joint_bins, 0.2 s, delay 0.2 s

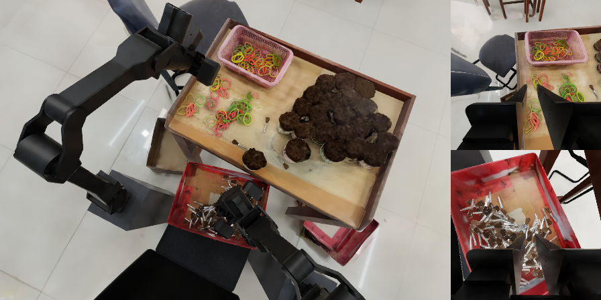R joints 64 109 36 9 -1 -16, 146 -8 80, 17 39 -91, 97 -20 10, 16. L joints -6 98 78 -33 1 0, 450 258 307, 59 -8 -80, -12 -99 1, 17. Camera 106 10 921, 22 9 -97, 44 -90 1

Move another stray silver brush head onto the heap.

128 143 153 101 124 70 33 128 128 128 128 128 128 51
